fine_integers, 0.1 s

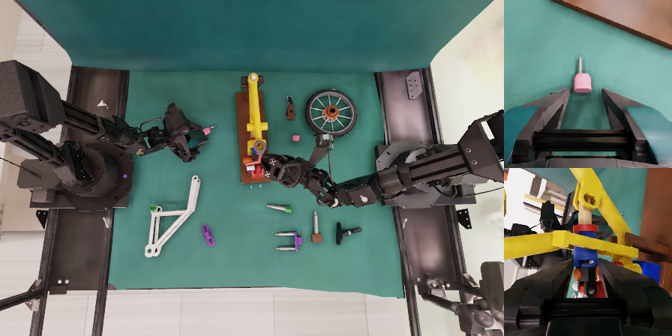R 25 -7 156, 53 79 -32, 20 -49 -85, 27. L 138 170 14, 38 -69 -62, -87 -50 2, 38. Camera -150 25 793, 22 -2 -97, 0 -100 2
2494,-656,15556,-19582,1311,-7010,2704,13841,16955,1397,21537,-12330,10204,3765

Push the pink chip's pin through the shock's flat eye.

2494,-657,15551,-19588,1307,-7016,0,14445,16461,1697,21510,-12112,10373,3822
